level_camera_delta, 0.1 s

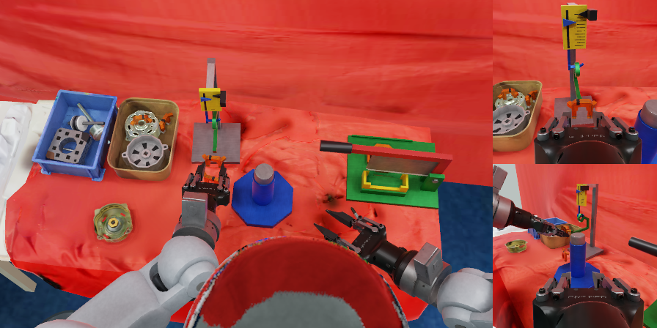R 150 981 391, -70 33 63, 67 0 75, 35. L -67 999 521, 10 47 88, 99 0 -11, 34. Camera 1107, 0 89 46, 100 0 0

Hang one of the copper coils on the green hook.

R500500500500500500499 L500499502500500500493
